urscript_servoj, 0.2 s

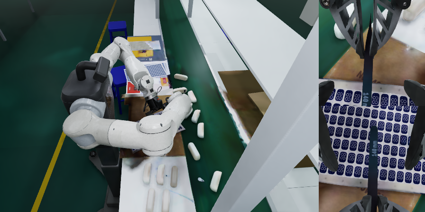R joints 18 -67 -31 -97 46 21 52, 350 21 111, -16 26 -95, 85 53 0, 8. L joints 24 -14 3 -137 -70 31 8, 323 64 104, 38 -60 -70, -85 -53 0, 73. Camera 245 -683 995, 5 70 -71, 100 -7 0
servoj([0.3192, -1.1700, -0.5339, -1.7002, 0.8105, 0.3707, 0.9149]) # right
rq_move(230) # right
servoj([0.4245, -0.2451, 0.0546, -2.3834, -1.2160, 0.5369, 0.1318]) # left
rq_move(28) # left

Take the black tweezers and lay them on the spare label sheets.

rq_move(255) # right
rq_move(152) # left
